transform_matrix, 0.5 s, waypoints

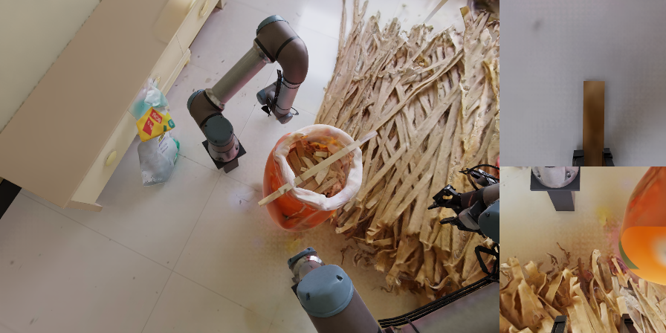R 400 -279 715, -13 -2 -99, -1 100 -2, 46. L 450 530 13, 0 0 -100, -83 56 0, 17. Camera -113 -28 1490, 14 22 -97, 85 -53 0
right matrix: -0.991 -0.006 -0.133 0.400 -0.003 1.000 -0.018 -0.279 0.133 -0.018 -0.991 0.715; gripper: 0.046
left matrix: -0.563 -0.826 -0.004 0.450 -0.826 0.563 0.002 0.530 0.001 0.004 -1.000 0.013; gripper: 0.017

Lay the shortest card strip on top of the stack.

right matrix: -0.992 0.007 -0.127 0.399 0.010 1.000 -0.021 -0.280 0.127 -0.022 -0.992 0.715
left matrix: -0.568 -0.823 -0.001 0.444 -0.823 0.568 0.001 0.522 -0.001 0.002 -1.000 0.093; gripper: 0.000
